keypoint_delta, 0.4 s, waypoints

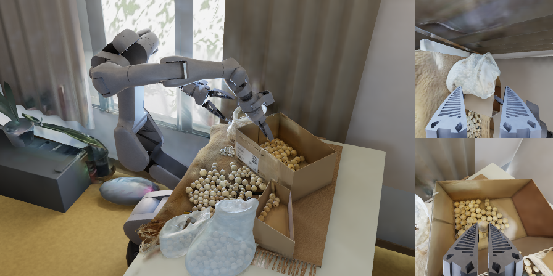R 272 1066 1570, 46 88 8, 37 -11 -92, 27. L 99 1058 1807, 88 37 -30, 34 -93 -15, 119. Camera 1232, 0 56 83, 100 0 0

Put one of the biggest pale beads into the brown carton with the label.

R535597519501500494500500503
